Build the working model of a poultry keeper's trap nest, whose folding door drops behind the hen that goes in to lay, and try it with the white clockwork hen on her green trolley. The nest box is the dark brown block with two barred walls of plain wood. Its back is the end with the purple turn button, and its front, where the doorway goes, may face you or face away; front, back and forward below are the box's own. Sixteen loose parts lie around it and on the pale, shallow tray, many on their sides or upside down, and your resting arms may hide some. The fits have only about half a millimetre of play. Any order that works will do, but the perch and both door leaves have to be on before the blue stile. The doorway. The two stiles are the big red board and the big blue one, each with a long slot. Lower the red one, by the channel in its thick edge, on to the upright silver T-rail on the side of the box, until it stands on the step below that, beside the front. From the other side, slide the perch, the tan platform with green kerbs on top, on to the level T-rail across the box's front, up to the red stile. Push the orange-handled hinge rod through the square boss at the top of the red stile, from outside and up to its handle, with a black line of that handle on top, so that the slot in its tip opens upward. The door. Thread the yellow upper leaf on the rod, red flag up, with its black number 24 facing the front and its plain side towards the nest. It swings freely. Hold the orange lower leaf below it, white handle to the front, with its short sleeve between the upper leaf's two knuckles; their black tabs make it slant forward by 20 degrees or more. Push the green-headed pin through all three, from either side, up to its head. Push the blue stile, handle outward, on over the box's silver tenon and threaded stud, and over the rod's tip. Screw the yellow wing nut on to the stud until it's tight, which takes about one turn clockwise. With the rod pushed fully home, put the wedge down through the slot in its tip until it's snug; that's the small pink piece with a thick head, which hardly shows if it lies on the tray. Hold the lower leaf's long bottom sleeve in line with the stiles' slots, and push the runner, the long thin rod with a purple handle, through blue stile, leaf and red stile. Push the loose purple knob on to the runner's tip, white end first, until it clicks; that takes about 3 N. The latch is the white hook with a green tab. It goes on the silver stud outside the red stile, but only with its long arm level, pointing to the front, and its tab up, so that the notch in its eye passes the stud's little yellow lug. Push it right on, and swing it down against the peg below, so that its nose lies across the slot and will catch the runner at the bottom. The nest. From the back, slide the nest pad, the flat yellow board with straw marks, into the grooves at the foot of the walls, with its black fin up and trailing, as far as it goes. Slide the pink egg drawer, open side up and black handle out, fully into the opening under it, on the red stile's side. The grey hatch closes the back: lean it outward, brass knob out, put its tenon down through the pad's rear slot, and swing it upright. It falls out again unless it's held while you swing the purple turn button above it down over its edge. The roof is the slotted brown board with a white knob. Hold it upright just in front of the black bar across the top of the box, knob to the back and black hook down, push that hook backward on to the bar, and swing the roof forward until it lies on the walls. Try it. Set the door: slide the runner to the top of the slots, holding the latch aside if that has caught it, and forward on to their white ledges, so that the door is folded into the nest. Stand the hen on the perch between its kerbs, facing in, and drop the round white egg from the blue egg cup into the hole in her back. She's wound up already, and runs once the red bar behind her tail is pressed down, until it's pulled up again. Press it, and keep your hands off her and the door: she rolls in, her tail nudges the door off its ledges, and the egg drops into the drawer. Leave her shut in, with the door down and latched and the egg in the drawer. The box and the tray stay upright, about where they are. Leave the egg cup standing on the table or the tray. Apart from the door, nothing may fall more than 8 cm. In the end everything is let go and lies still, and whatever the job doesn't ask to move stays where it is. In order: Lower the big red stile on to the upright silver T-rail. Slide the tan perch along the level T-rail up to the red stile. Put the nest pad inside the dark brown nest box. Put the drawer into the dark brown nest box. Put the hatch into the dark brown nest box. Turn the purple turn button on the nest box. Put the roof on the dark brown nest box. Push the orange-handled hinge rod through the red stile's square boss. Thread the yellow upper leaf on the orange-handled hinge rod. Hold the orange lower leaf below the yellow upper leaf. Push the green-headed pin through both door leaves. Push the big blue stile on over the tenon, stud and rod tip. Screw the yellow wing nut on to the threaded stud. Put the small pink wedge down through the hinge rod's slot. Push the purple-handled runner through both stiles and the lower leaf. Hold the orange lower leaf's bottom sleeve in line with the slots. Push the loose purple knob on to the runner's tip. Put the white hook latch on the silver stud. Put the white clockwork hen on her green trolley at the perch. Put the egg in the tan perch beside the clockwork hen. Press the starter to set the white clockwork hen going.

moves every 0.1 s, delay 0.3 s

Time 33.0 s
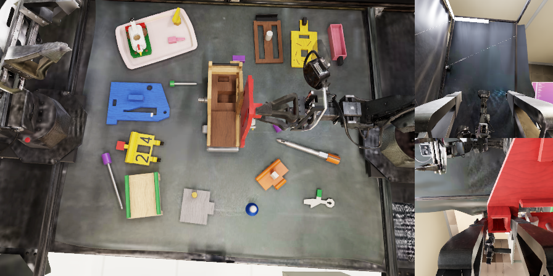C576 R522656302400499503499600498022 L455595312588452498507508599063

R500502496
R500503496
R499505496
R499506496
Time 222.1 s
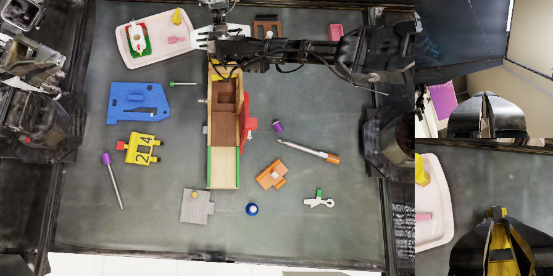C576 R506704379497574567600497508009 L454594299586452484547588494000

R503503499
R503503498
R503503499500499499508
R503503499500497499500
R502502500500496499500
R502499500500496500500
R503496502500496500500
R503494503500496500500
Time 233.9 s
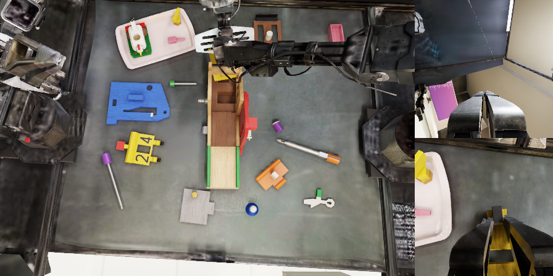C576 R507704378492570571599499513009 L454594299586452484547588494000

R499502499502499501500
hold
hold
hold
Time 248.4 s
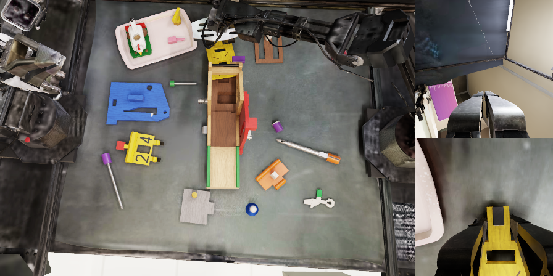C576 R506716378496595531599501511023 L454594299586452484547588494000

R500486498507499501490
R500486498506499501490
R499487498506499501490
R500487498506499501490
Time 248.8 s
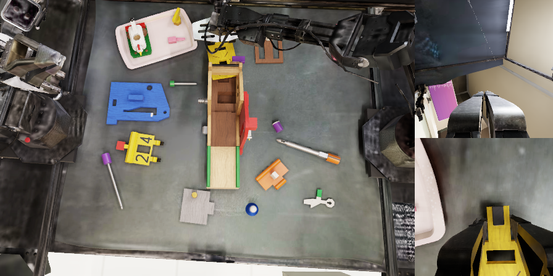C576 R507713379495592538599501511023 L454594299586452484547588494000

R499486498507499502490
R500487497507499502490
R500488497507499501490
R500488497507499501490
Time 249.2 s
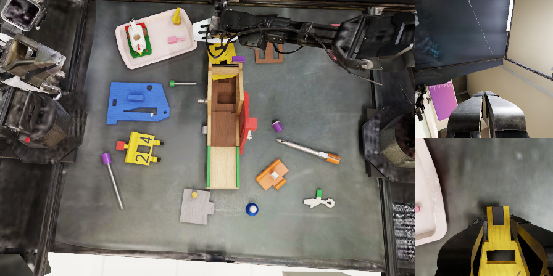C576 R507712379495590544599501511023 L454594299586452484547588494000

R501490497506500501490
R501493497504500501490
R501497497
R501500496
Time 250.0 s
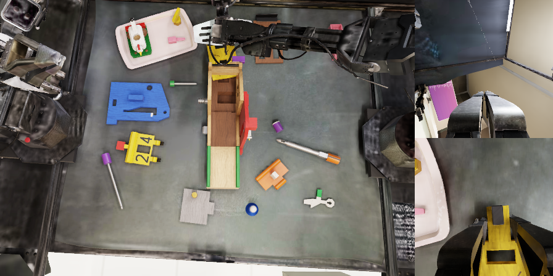C576 R507710379493586551599502510023 L454594299586452484547588494000

R501499497
R502500496
R502499497
R501498496
R502499496
R501498497
R502498496
R502498497
R501499496
R501498497
R501498497
R501498497
R501498497
R501498497
R501497497
R500497498
R500497499
R499497498
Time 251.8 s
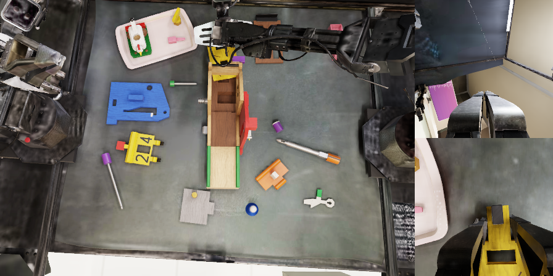C576 R507710379493586551599501511023 L454594299586452484547588494000

R500497499
R500497499
R500496499
R500497499
R501496500502500500505
R501494501503501500500
R502494502504502501500
R503493504504503501500
R504493504504504501500
R504494503504504500500
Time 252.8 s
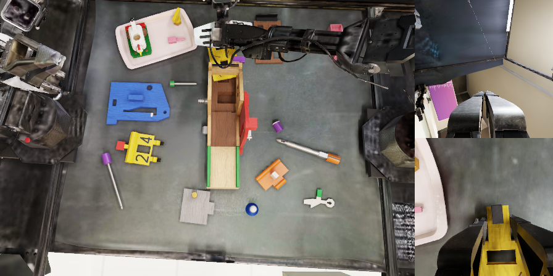C576 R507710379494584554600501510023 L454594299586452484547588494000

R504495502504504500500
R504497500503504499500
R502497500502504500500
R500497501501505500500
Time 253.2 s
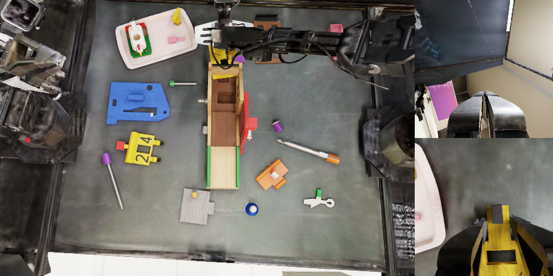C576 R508709380496582557600502505023 L454594299586452484547588494000

R499498501500504500500
R497499500
R498501500
R498501500
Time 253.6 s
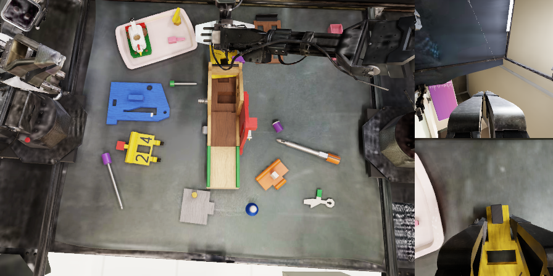C576 R509708380499581559600501500023 L454594299586452484547588494000

R497502499
R498501500
R498501500
R498501500
R498501500
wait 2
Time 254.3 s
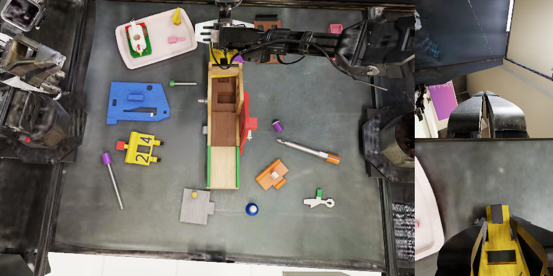C576 R509708380500581559600501499023 L454594299586452484547588494000

hold
R498500500
R499501499
R499501499501502500500
R500502499
R499501499
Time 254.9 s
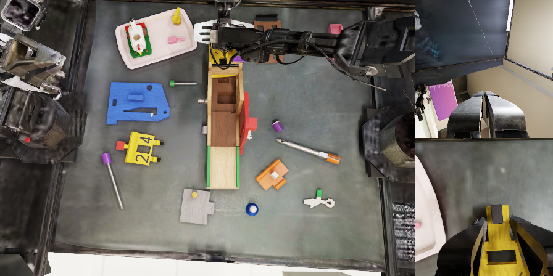C576 R509708380500581559600501499023 L454594299586452484547588494000

R499500499501500501500
R499499499
R499499499502500502500
hold
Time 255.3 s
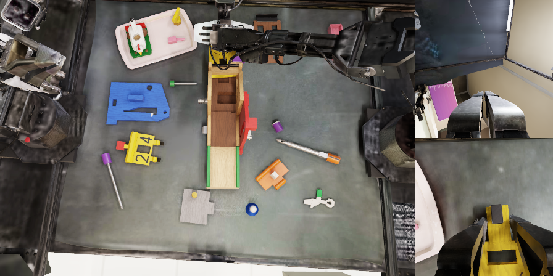C576 R509709380501581559600501497023 L454594299586452484547588494000

R501500498501499502500
R502501498
R502499498501499502500
R503498498
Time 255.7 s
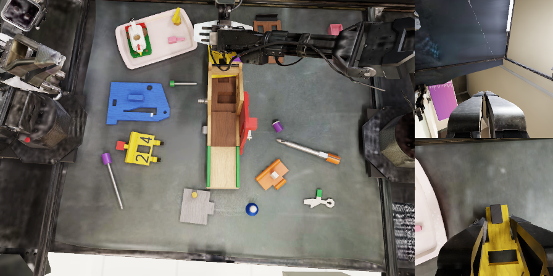C576 R508709381499580560600504497023 L454594299586452484547588494000

R503496499501499502500
R502496498
R504498498501500502500
R504498499
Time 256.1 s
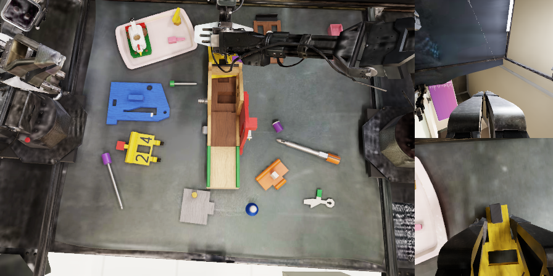C576 R508710380497579561600506497023 L454594299586452484547588494000

R504498499
R503498499
R503499499
R504498499
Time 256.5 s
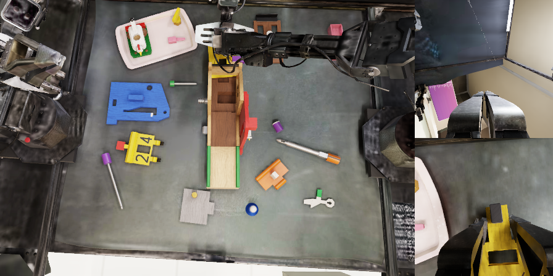C576 R508709380495579561600508497023 L454594299586452484547588494000

R504498499
R504498499
R504499499
R504499499
R503499499
R502498500
hold
R500497500
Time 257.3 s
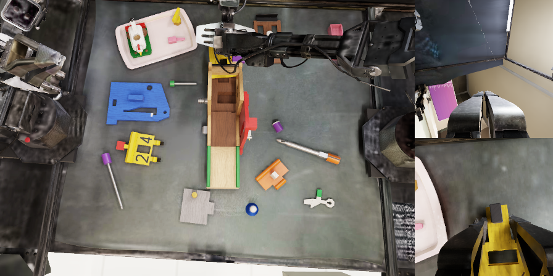C576 R509709380495579561600508497023 L454594299586452484547588494000

R500498500
R500498500
R500498500
R500498500
R500498500
R500498500
R500498500
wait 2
R499498500
R499498500
hold
R499496501
R499494501
R499493501502500501500
R497492500
R498493501503500501500
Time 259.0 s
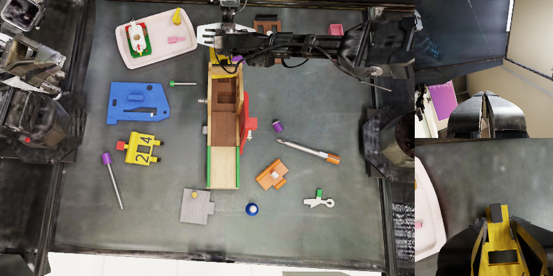C576 R509709380496579561600508497023 L454594299586452484547588494000

R500496501503501500500
R501497501503501499500
R502498501503501499500
hold
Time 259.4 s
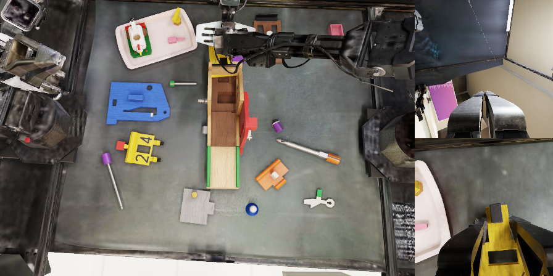C576 R508706380495577564600509498023 L454594299586452484547588494000

hold
hold
hold
hold
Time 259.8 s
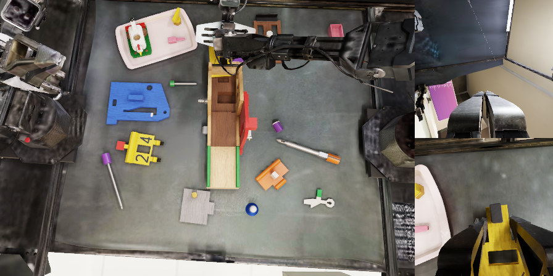C576 R509706380495575566600508497023 L454594299586452484547588494000

R501502500
R501503500
R501503500
R500503500
R500504501
R500504500
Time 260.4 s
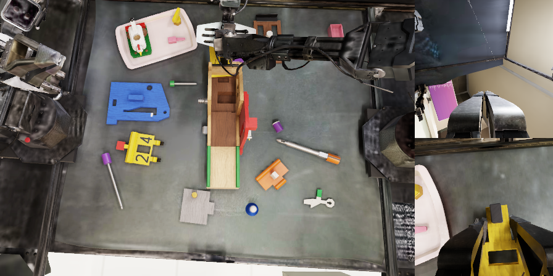C576 R509706380496575566600508497023 L454594299586452484547588494000

R500504501
R500505500
R500506500
R500507500
R500507500
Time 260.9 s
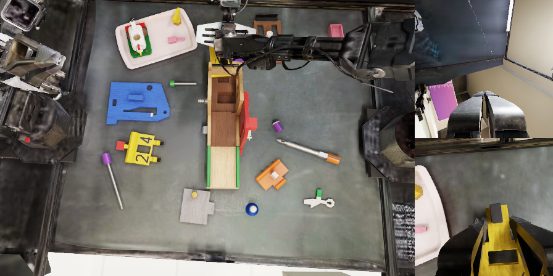C576 R509706380496575566600509497023 L454594299586452484547588494000

R500508499
R501508500
R500508500
R500508500
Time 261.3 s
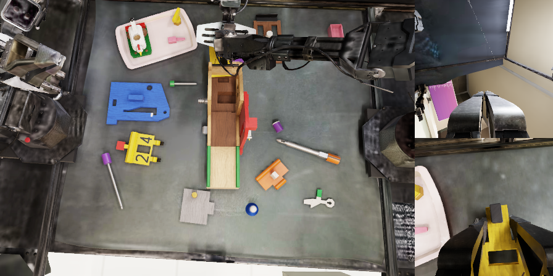C576 R509706380495575566600509497023 L454594299586452484547588494000

R499508500
R498508500
R497508500
R496508500
R495507499
R496507500
R495506500
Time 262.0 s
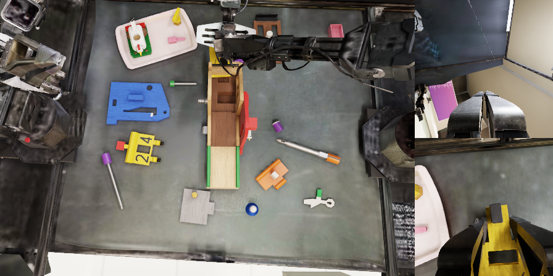C576 R509707380495575566600509497023 L454594299586452484547588494000

R495507500
R496507500
R496508499
R497509500
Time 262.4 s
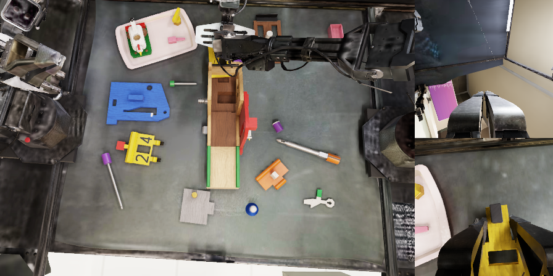C576 R508707380495575566600509497023 L454594299586452484547588494000

R497510500
R497510499
R497511499
R498511500
R498512500
R498511500
R498510500
R498510499
R498510499
R498509499
R498510499
R498509499
R498508499
R498505499
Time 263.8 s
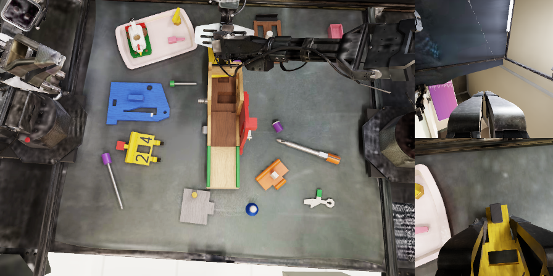C576 R508708380496575567600509497023 L454594299586452484547588494000

R498502499
hold
hold
hold
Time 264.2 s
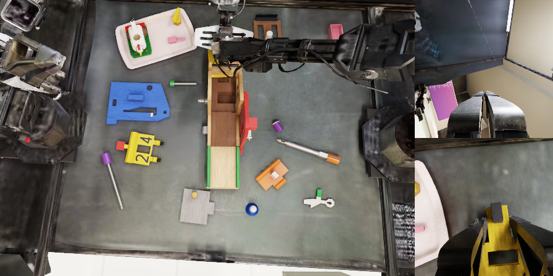C576 R508710380496575566600508497023 L454594299586452484547588494000

R499500500
R501500500
hold
R502499500
R503499500
R505500501
R506499501
R507499501
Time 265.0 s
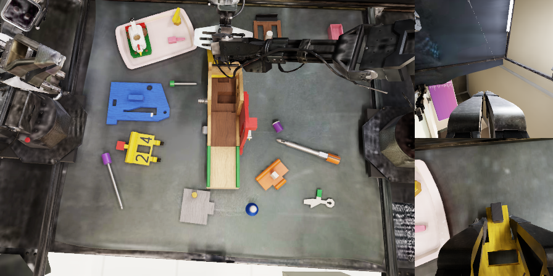C576 R507710380495575566600509497023 L454594299586452484547588494000

R508499502
R508498502
R508497503
R509496503
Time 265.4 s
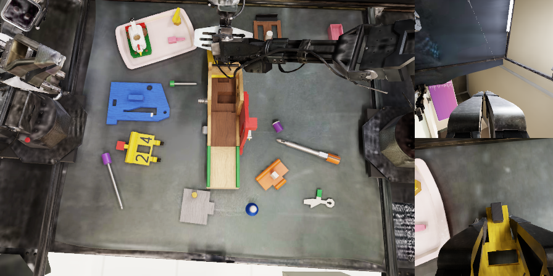C576 R507710380495575566600509497023 L454594299586452484547588494000

R508495503
R508495503
R507495503
R507495503
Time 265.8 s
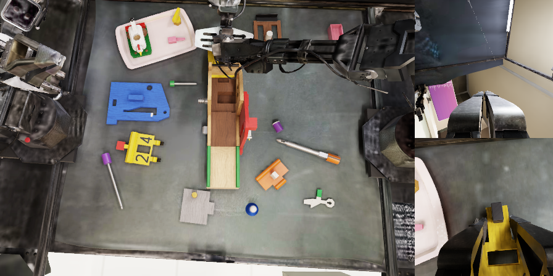C576 R508711380495575566600509497023 L454594299586452484547588494000

R507495503
R506494504
R506494503
R506495502
R506495502
R507495503
R507495503
R506494504
R506494504
R506494504
R506495503
R507495503
R504495502
R504494503
R504494503
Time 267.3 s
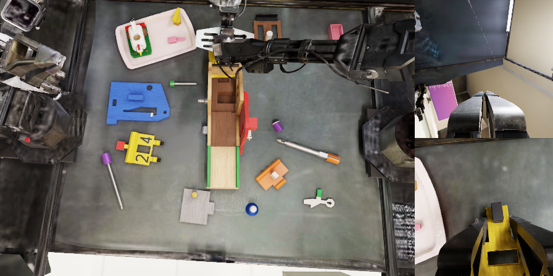C576 R509711380495575566600509497023 L454594299586452484547588494000

R504494503
R504494503
R504494503
R504494503
R504494503
R504494503
R504496502500501500507
R505498502
R506500502499502499500
R504501501
R505502502498502499500
R504503501498502500500
